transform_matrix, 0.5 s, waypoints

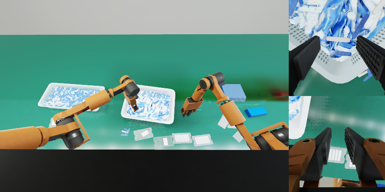R 430 -263 134, 0 0 -100, 19 -98 0, 21. L 504 85 98, 7 -4 -100, -81 -58 -3, 55. Base. Camera 60 0 944, 53 0 -85, 0 -100 0
right matrix: 0.982 0.191 -0.001 0.430 0.191 -0.982 0.001 -0.263 -0.001 -0.002 -1.000 0.134; gripper: 0.021
left matrix: 0.580 -0.812 0.069 0.504 -0.811 -0.583 -0.038 0.085 0.071 -0.035 -0.997 0.098; gripper: 0.055
base: 0.000 0.000 0.000

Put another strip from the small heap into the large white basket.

right matrix: 0.982 0.190 -0.001 0.430 0.190 -0.982 0.000 -0.263 -0.001 -0.001 -1.000 0.134; gripper: 0.022
left matrix: 0.698 -0.714 0.059 0.482 -0.713 -0.700 -0.033 0.089 0.065 -0.019 -0.998 0.113; gripper: 0.058
